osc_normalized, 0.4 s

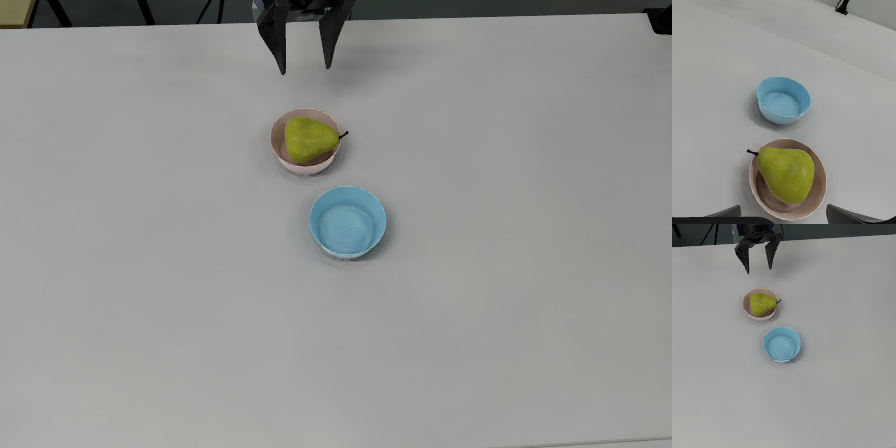R 457 54 134, 84 25 -49, 40 -89 22, 74. Camera 1028 105 755, -43 1 -90, -3 100 2

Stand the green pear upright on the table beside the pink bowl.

[0.077, 0.012, 0.050, -0.237, 0.129, 0.307, -1.00]
